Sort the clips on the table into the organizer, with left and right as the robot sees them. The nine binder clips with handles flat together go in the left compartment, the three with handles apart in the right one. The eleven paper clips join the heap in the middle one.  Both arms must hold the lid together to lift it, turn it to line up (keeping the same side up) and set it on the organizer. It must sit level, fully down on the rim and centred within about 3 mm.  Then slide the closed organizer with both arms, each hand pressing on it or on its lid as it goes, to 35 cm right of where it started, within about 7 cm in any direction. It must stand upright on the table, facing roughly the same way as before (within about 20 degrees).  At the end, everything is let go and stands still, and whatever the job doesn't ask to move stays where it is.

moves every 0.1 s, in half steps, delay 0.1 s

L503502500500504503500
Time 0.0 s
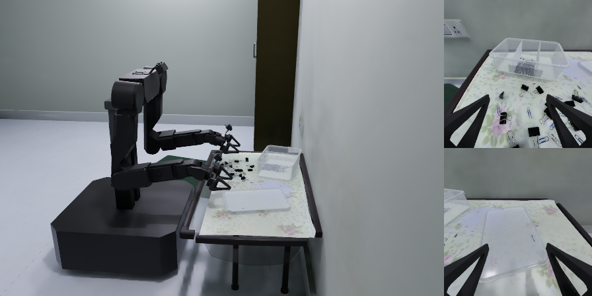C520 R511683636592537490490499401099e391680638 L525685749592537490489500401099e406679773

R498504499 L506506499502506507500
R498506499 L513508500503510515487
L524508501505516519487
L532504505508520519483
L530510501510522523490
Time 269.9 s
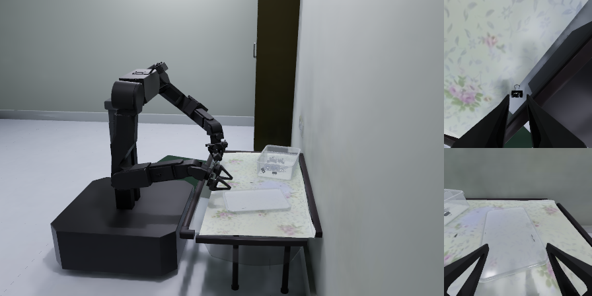C520 R511683636592537490490499401099e391680638 L495700742511598482414500449029e457635819

L502516504
L502512504
L499508502
L497506500
L497506500
L500510500
L500516500
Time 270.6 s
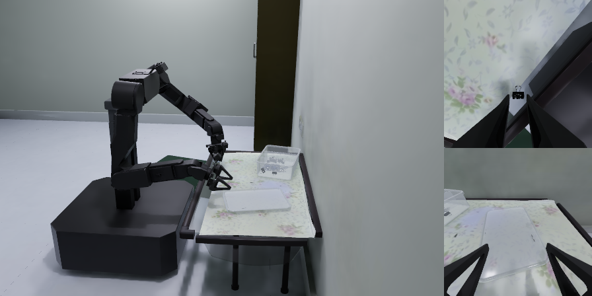C520 R511683636592537490490499401099e391680638 L496701742511598482414500449029e457635819

L497520500
L494520498
L491518495
L489514491499502504495
L489510491498502503495
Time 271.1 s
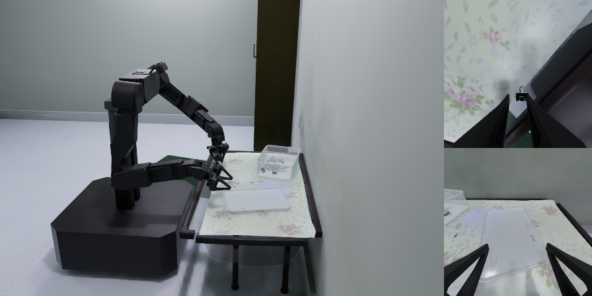C520 R511683636592537490490499401099e391680638 L497704744512598483414501448028e457635819

L492506491499502502493
L491506493500502503493
L491506493499500502493
L493504492499500502493
L492504494499502502493
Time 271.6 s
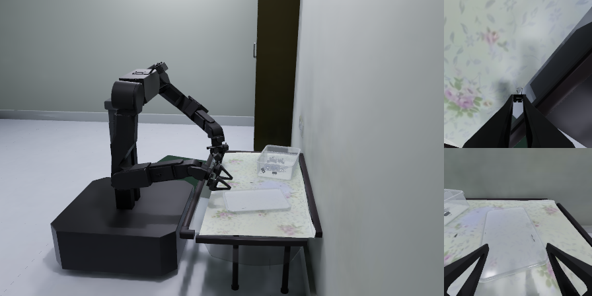C520 R511683636592537490490499401099e391680638 L497704743511598482414501449015e457636819

L497500495499500502495
L498500499500500500495
L498500499500500500495
L498500499500500500495
L498500499500500500495
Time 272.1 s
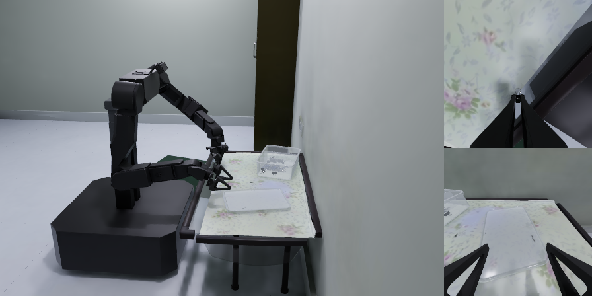C520 R511683636592537490490499401099e391680638 L496705743511598482414500449008e457636819

L498500499500500500506
hold
hold
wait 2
L501490498
L505480497500502500500
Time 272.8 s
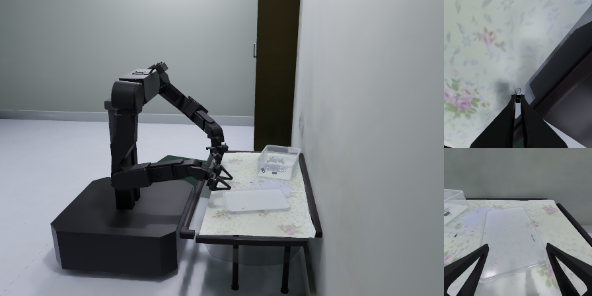C520 R511683636592537490490499401099e391680638 L496705743511598482414500449008e457636818

L531456486503512500500
L561434477504520498500
L609414462503526490500
L620420465506528492500
L620426465508528493500
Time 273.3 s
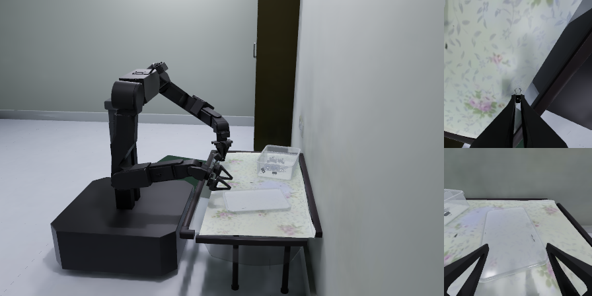C520 R511683636592537490490499401099e391680638 L505694737506599485406500467008e466632813

L618430466511528493500
L604440472508522493500e583426443
L590448479506516492500e571422452
L581456495512518494500
L559468493505510497500
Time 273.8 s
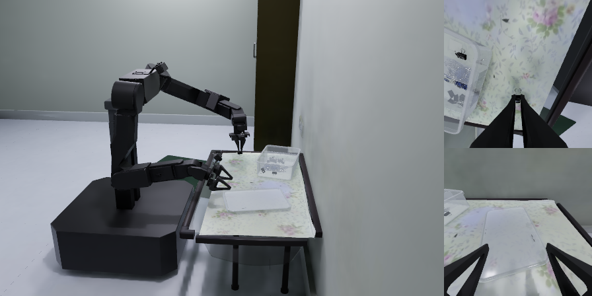C520 R511683636592537490490499401099e391680638 L526681728505599490400505493008e485620799

L564472484504508495500
L570474486505516497500e542444447
L589468478505516494500e550434430
L572466493506508492500
L568482495506506492500
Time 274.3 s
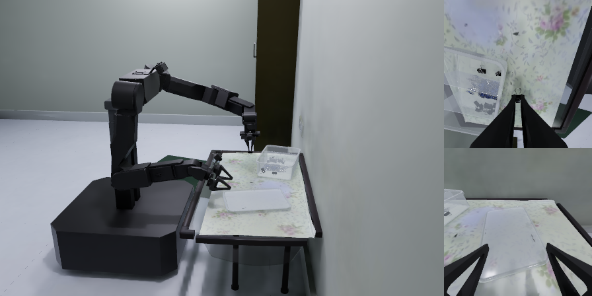C520 R511683636592537490490499401099e391680638 L539677721505600491401506509008e495611785

L570494492507514495500
L572488483507510495500
L571494485505510491500
L561518500503512492500
L539544508505510497500
